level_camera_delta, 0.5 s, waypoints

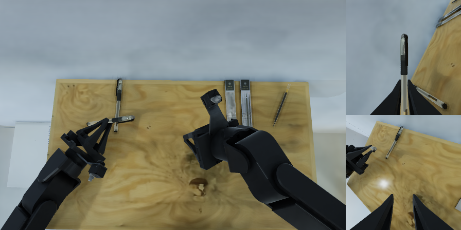R 37 667 112, -55 78 29, 80 40 46, 29. L -164 739 154, 62 2 78, 48 78 -40, 10. Camera 826, -1 97 23, 100 1 0

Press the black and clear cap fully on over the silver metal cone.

R552497477537505466501 L464504497454454476490
